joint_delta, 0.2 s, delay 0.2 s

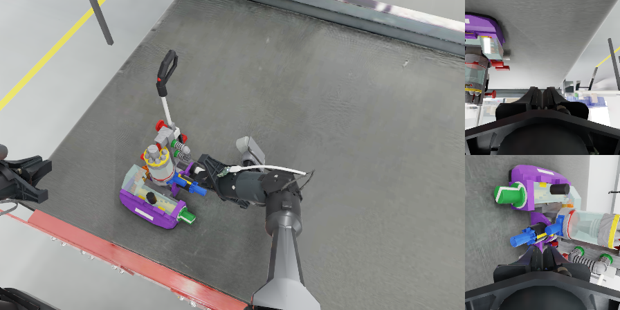R joints 14 116 -83 61 57 -12, 408 -26 86, 12 78 -62, 9 61 79, 0. L joints 4 52 -35 -7 24 7, 287 270 178, 82 -5 -57, 5 100 0, 0. Camera 131 -195 760, 46 17 -87, 35 -94 0

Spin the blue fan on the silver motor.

R512520495510491487500 L502500500494500505500
